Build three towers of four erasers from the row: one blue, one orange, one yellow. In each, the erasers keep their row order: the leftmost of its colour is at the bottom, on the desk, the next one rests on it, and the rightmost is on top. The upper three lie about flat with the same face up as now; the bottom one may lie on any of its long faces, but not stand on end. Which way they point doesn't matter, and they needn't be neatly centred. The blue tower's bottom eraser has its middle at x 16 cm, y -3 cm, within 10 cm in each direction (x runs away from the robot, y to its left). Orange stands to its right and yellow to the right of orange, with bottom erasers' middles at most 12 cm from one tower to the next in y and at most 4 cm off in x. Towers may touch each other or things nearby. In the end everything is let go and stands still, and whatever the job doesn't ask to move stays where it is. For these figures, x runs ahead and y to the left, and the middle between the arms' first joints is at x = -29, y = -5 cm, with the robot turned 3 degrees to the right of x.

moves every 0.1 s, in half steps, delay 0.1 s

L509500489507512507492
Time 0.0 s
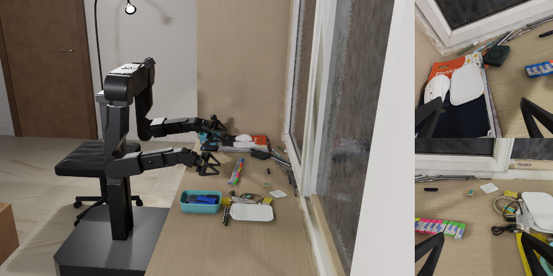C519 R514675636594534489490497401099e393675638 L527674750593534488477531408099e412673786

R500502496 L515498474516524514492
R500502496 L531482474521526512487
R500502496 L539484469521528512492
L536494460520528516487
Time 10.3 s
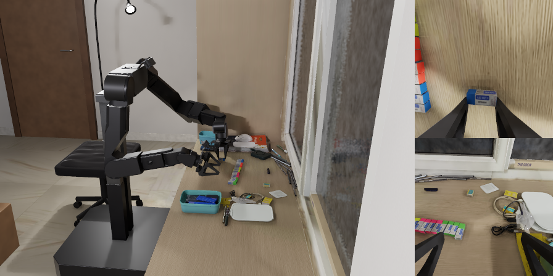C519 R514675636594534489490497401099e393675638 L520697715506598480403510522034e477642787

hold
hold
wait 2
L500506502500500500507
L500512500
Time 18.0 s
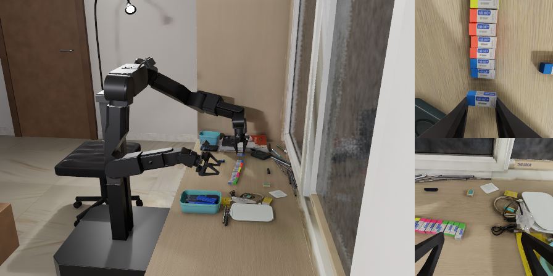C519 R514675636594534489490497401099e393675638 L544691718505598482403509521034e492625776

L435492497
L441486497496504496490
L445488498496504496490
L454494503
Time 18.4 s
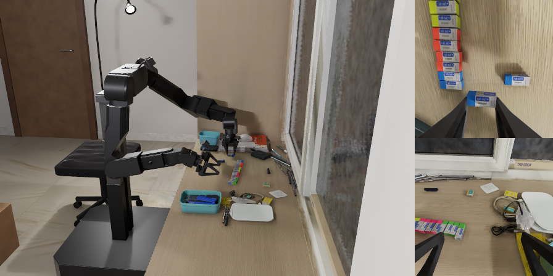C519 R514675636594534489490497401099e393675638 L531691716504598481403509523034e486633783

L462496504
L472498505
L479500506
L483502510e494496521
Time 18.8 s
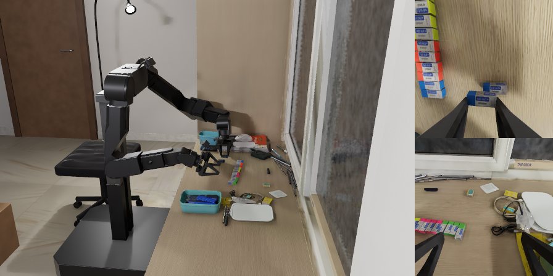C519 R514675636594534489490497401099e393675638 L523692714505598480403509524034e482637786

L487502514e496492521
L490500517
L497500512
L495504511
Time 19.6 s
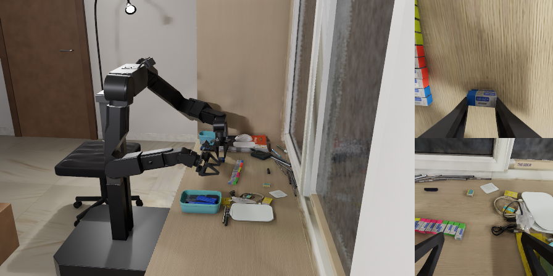C519 R514675636594534489490497401099e393675638 L520695713505598479403510523034e480638788

L504498514
L504498514
L504498514
L503498512
L503498508
hold
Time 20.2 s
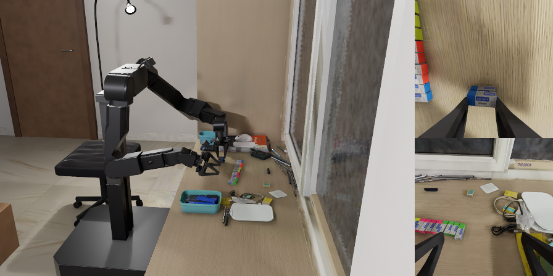C519 R514675636594534489490497401099e393675638 L520695715505598480403510523034e480638789

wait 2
L500506502502502500507
L500510504
L500508502500500500525
L500506502500498502524
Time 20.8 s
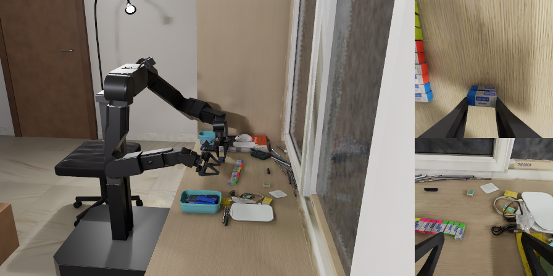C519 R514675636594534489490497401099e393675638 L520695715506598480404511524038e480638789

L498506502500500502516
L498506500
L498504500
L498504502
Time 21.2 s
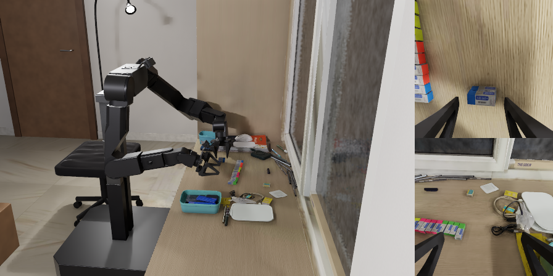C519 R514675636594534489490497401099e393675638 L520695715506598479404511524057e480638789

L498504500
L502492500
L506478501
L526466495
L550456494
L572464492
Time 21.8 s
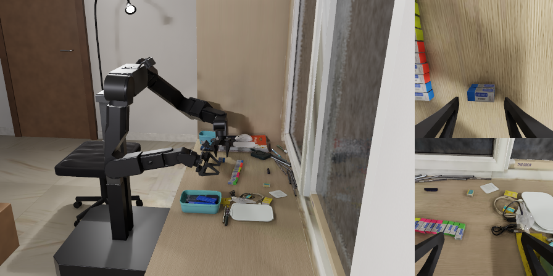C519 R514675636594534489490497401099e393675638 L521692715505598480404510525057e481636788

L575478485
L570496478500498500493
L560500477500498500493
L547502485500498502495
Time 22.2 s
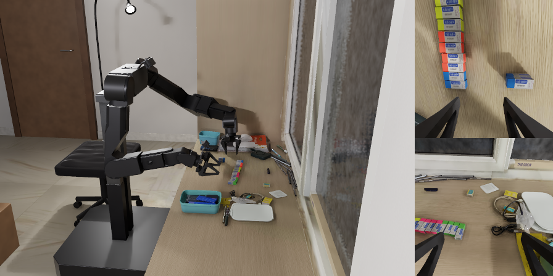C519 R514675636594534489490497401099e393675638 L535690715506598480404511524053e488630782

L537504486
L531504486
L524504483
L520500484
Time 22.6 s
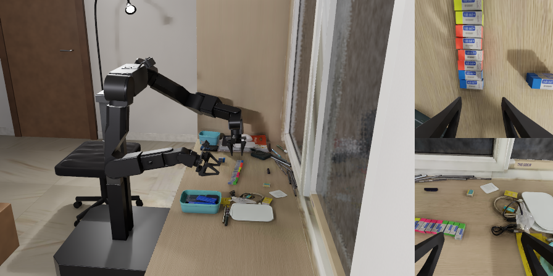C519 R514675636594534489490497401099e393675638 L541692715505598480403510523050e491626777

L518498482
L516500482
L512502483
L510504483
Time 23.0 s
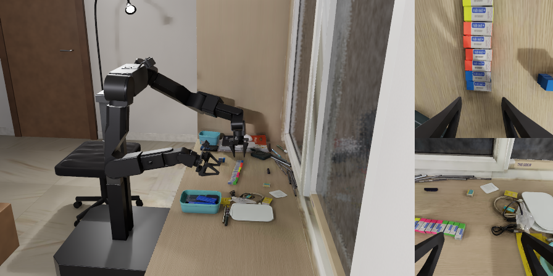C519 R514675636594534489490497401099e393675638 L544694714505598480403509523050e493624774

L508502485
L506494483
L506490483
L506488481
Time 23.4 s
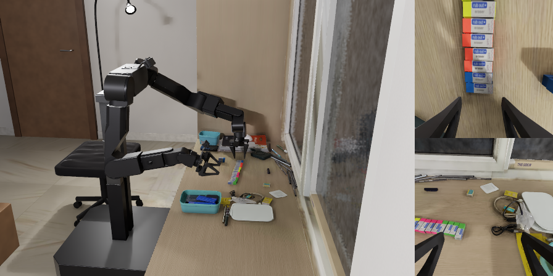C519 R514675636594534489490497401099e393675638 L544695715504598480403509523050e493624772

L506490481
L504490481
L502492486
L501496494
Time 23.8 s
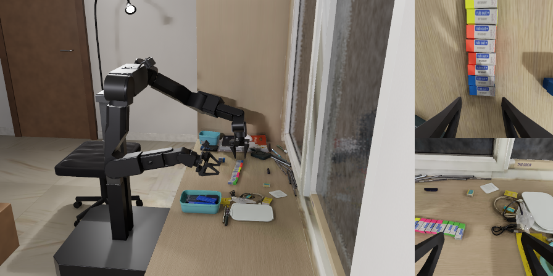C519 R514675636594534489490497401099e393675638 L545694713505598480403509524050e494623771

L502498496
L502498496
hold
hold
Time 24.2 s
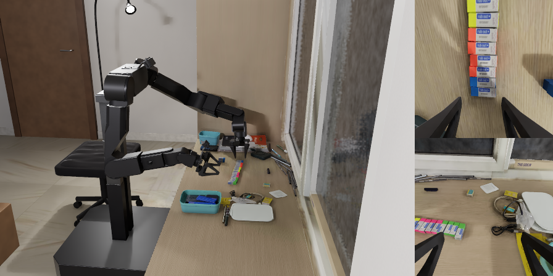C519 R514675636594534489490497401099e393675638 L545694712505598480403510524050e494623771

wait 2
L498508500
L496514500
L494518499
L494520499
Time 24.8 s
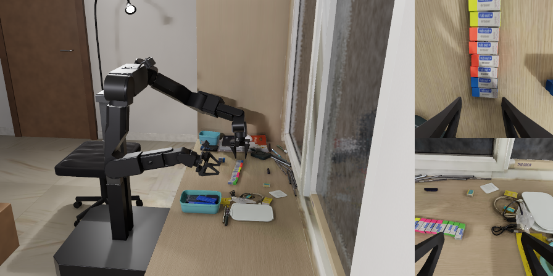C519 R514675636594534489490497401099e393675638 L546695712506598480403511524050e494623770

L492522499
L492524501
L492522501
L490516501
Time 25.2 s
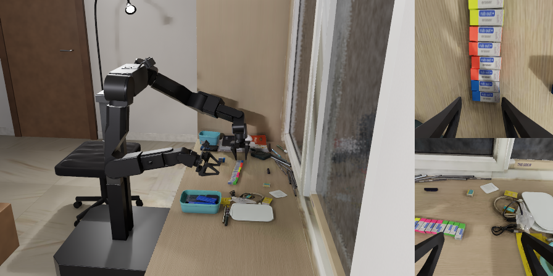C519 R514675636594534489490497401099e393675638 L546697712506598480404511524050e494623769

L490512501
L492510501
L492510501
L492510501
L494508501
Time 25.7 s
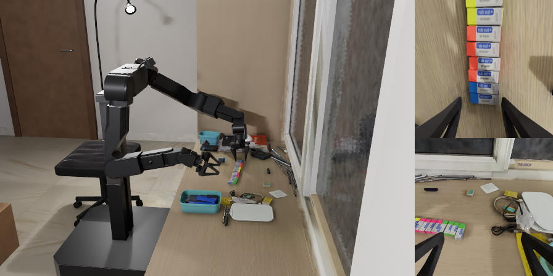C519 R514675636594534489490497401099e393675638 L545698712506598480403511524050e494623769

L496504500
hold
hold
L500500500500500498476
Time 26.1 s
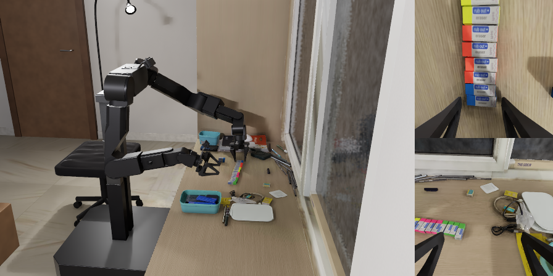C519 R514675636594534489490497401099e393675638 L545699712505598480403510524050e494624769

L500500500500500498476
L498500500500500500487
L500498502500500500492
L500498502500500500492
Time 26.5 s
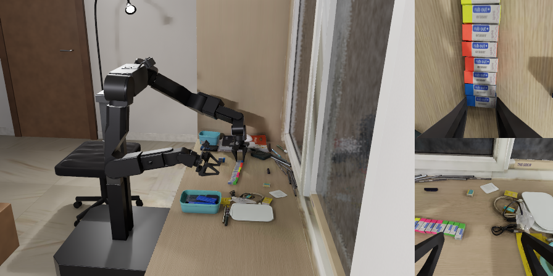C519 R514675636594534489490497401099e393675638 L545699712506598480403510523034e494624769

L500498502500500500492
L501496510
L504494516
L510486519
L517476524
L519464522
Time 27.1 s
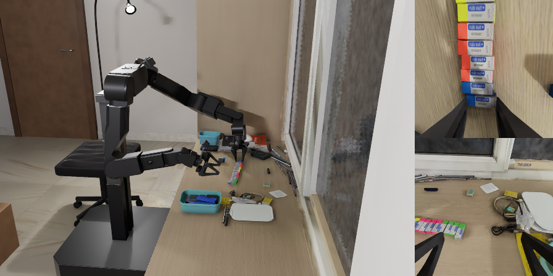C519 R514675636594534489490497401099e393675638 L544699713504598481404509525034e494624770

L522452516
L509448509
L491450505
L468460504
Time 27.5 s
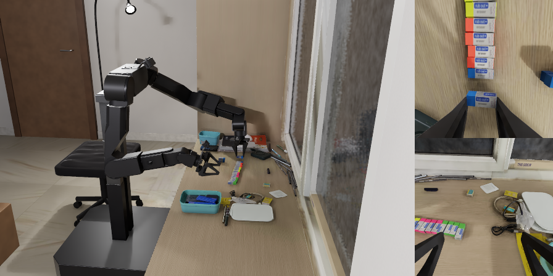C519 R514675636594534489490497401099e393675638 L545692715505598482403509524034e493623773

L446476502
L436486501
L437484499
L443488498496504496490
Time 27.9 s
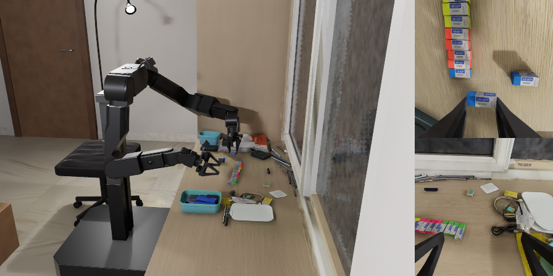C519 R514675636594534489490497401099e393675638 L534688715504598482403509523034e488629781

L452494500
L462498500
L472500503
L478502505e494496519
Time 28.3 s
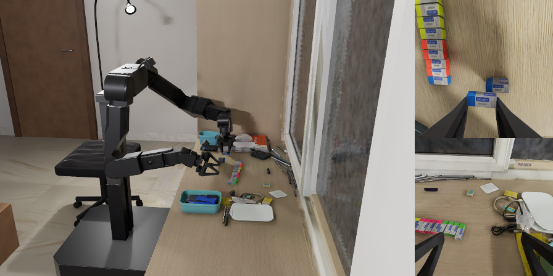C519 R514675636594534489490497401099e393675638 L525688714505598481404510525034e484634787

L483504506e496492519
L485504512
L491500505
L491506505
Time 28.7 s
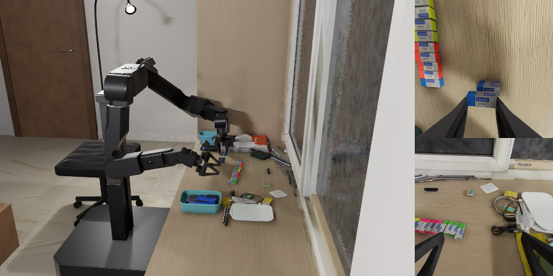C519 R514675636594534489490497401099e393675638 L522689714506598480404511524034e482634789

L491514509
L493516511
L497510510
L499504510e505488507
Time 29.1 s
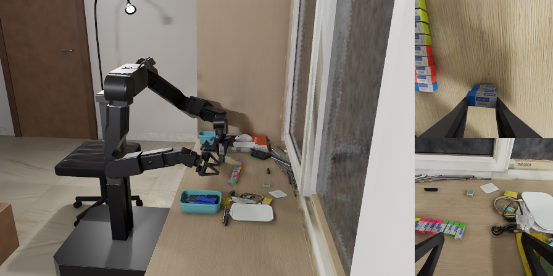C519 R514675636594534489490497401099e393675638 L520691713505598479404510525034e482635789

L503500510e505486507
L506496513
L511490509
L511490509
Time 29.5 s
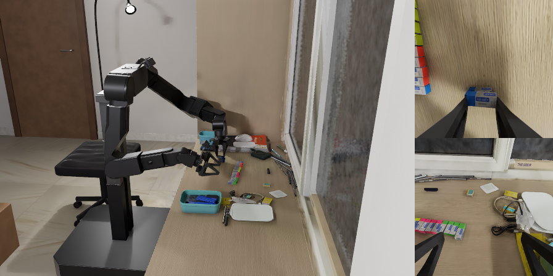C519 R514675636594534489490497401099e393675638 L519693714505598480404510525034e482635789

L509494507
L504496502
hold
hold
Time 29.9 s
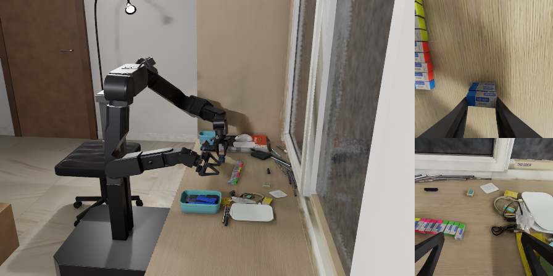C519 R514675636594534489490497401099e393675638 L520692715506598480404510524034e482634790

hold
L500506502502500500506
L500510504
L500510502500500500524
L498510504502500502524
L498508504502500502516
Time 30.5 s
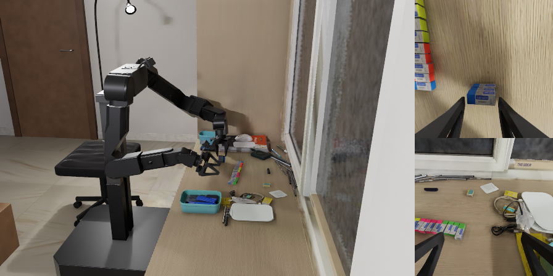C519 R514675636594534489490497401099e393675638 L520692714506598479404511525049e482634790

L498508502
L498506502
L498506502
L498506502
L502494502
L506480499
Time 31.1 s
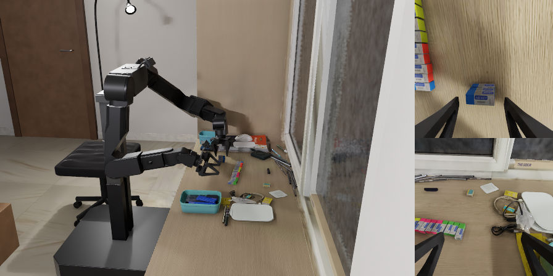C519 R514675636594534489490497401099e393675638 L520692715506598480404511525057e482634790

L527468493
L549464488
L566478482500496498500
L565492466
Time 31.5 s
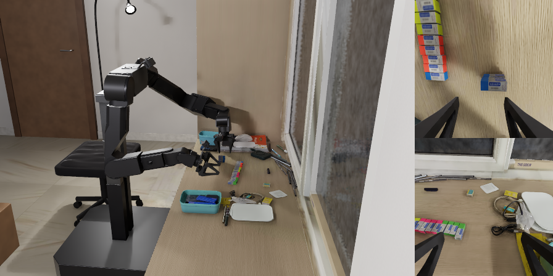C519 R514675636594534489490497401099e393675638 L526687716506598481404511524057e485630788

L561508467500498500493
L556512475500496500493
L542514483500498502495
L530514484
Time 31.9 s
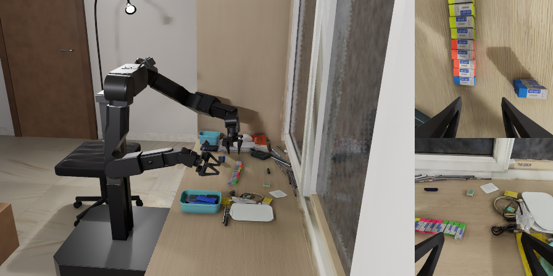C519 R514675636594534489490497401099e393675638 L537688712506598480403511523050e491626780

L526512483
L520510482
L516508482
L512506484500500500500
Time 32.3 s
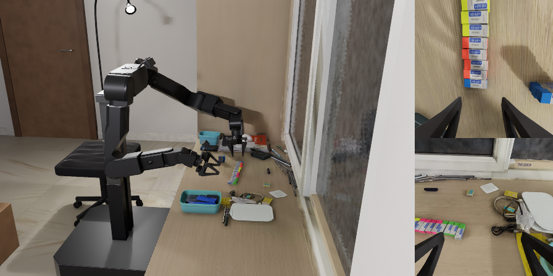C519 R514675636594534489490497401099e393675638 L542691711506598480403510523050e493624774

L510506485
L508508485
L506508483
L504506483
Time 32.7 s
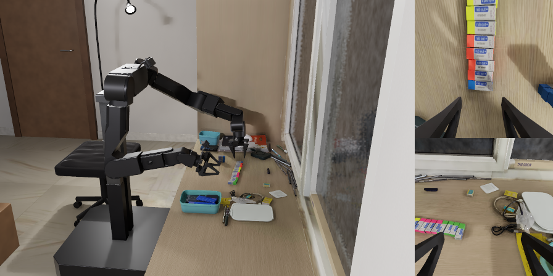C519 R514675636594534489490497401099e393675638 L544694711506598480403510522050e494623772

L502500484
L502496484
L500496484
L500496482
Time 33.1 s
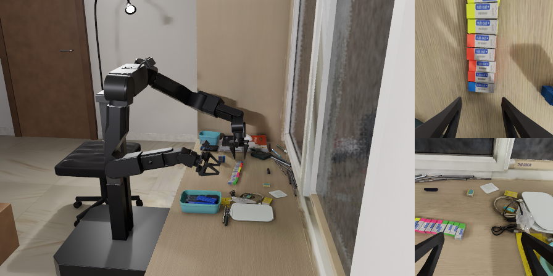C519 R514675636594534489490497401099e393675638 L544695711505598480403510522050e494623771

L500496482
L500496484
L500496486
L502498496
hold
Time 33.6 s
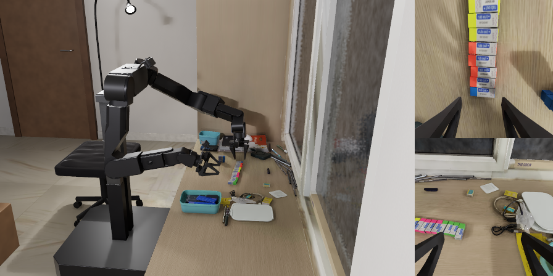C519 R514675636594534489490497401099e393675638 L544694709506598480403510523050e495622769

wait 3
L500508496
L500514496
L497516494500502500500
L498516496
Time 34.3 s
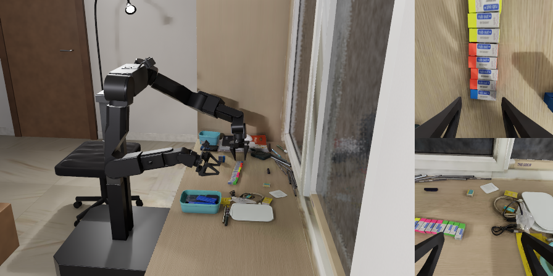C519 R514675636594534489490497401099e393675638 L544696708506598480403511524050e495622768

L498512498
L498512498
L498514500
L496514500
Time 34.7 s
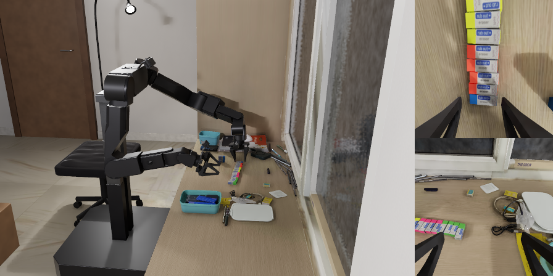C519 R514675636594534489490497401099e393675638 L545698708506598480404511524050e495622767

L496510500
L496506500
L496506500
L496506500
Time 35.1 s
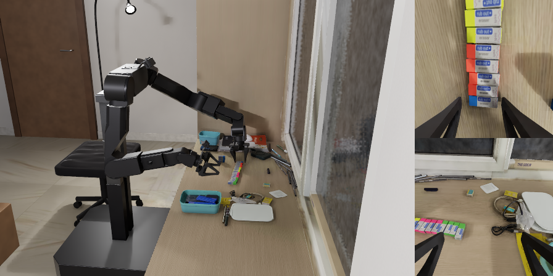C519 R514675636594534489490497401099e393675638 L545698708506598480404511524050e495623766

L496504500
hold
L498502500
L498502498
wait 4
L498502500500502502476
L498502500500502502476
L502500502502500500487
L502498502502500500493
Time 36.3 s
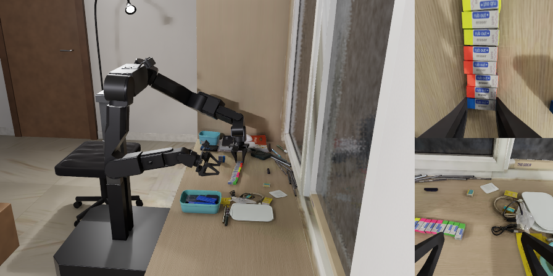C519 R514675636594534489490497401099e393675638 L544699707505598480404510524034e495623766

L502498502500500500493
L502498502500500500493
L503498510
L504496518
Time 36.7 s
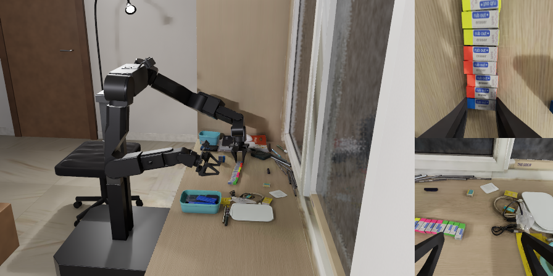C519 R514675636594534489490497401099e393675638 L544699707505598480404510525034e495623766

L511486523
L515476524
L521462524
L523454524
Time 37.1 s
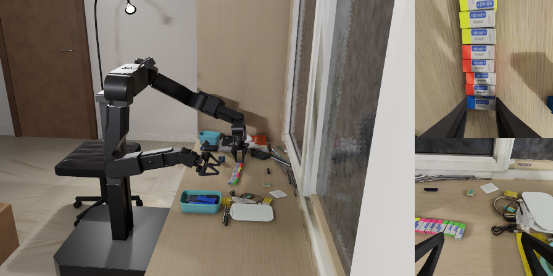C519 R514675636594534489490497401099e393675638 L544697708504598481404509526034e495622767

L506452517
L491448511
L471448507496502496490
L449458510
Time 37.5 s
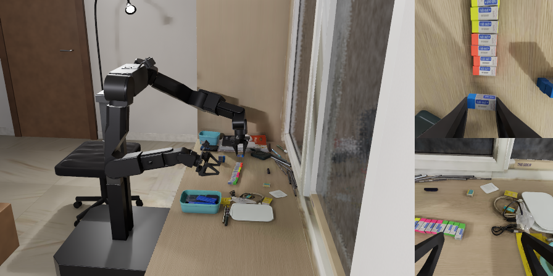C519 R514675636594534489490497401099e393675638 L544689711505598483403509524034e495621772

L435472512496504498490
L433478512496504496490
L436484507494504497490
L442490507496504498490
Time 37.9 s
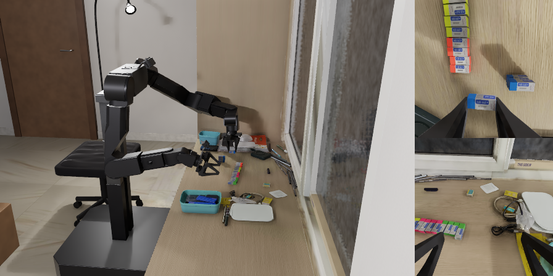C519 R514675636594534489490497401099e393675638 L532685713505598483403509525034e490626782

L455492509
L467496510
L473502511
L475506511
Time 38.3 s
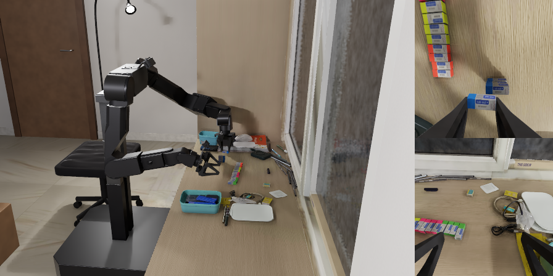C519 R514675636594534489490497401099e393675638 L524685713505598482404509526034e486630787

L479504512e493494525
L485500512e497488525
L490502517
L497498508
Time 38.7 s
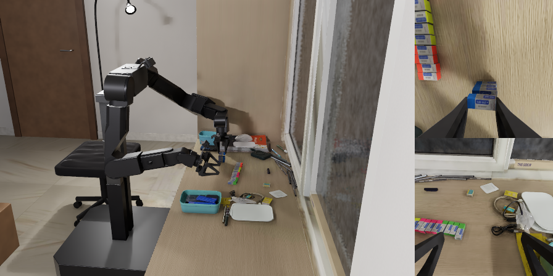C519 R514675636594534489490497401099e393675638 L521688713504598481404509525034e485630789

L495504509
L497504510
L495502511
L495500511
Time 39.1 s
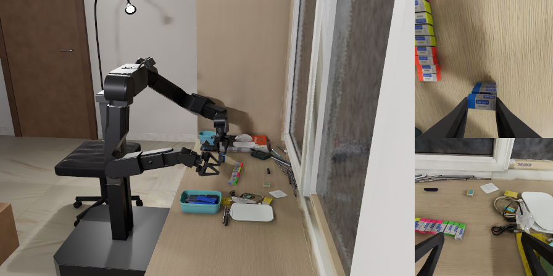C519 R514675636594534489490497401099e393675638 L520688713504598481404509525034e485631789

L497498510
L497498510
L499500510
L500500504
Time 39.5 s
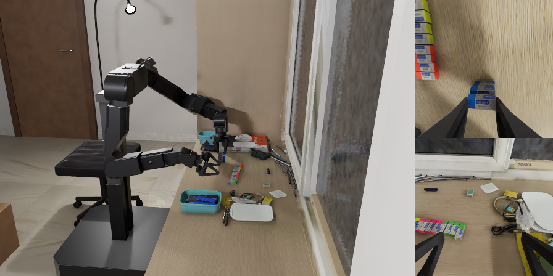C519 R514675636594534489490497401099e393675638 L520688714505598481404510526034e484631790

hold
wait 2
L500504498498500500507
L500510496
L498510498500500500525
